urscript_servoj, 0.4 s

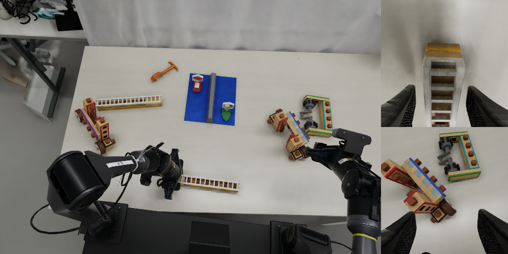R joints -14 53 -38 4 40 -6, 249 -351 230, 63 -11 -77, -17 -99 0, 62. L joints -46 96 -34 -25 25 -113, 155 84 37, -1 -25 -97, 100 -1 0, 51. Camera -38 35 950, 39 3 -92, 11 -99 2
servoj([-0.2378, 0.9285, -0.6547, 0.0711, 0.6981, -0.1105]) # right
rq_move(97) # right
servoj([-0.8041, 1.6789, -0.6017, -0.4363, 0.4358, -1.9756]) # left
rq_move(124) # left

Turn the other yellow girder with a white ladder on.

rq_move(94) # right
servoj([-0.8194, 1.7342, -0.5871, -0.5199, 0.3606, -1.8989]) # left
rq_move(123) # left
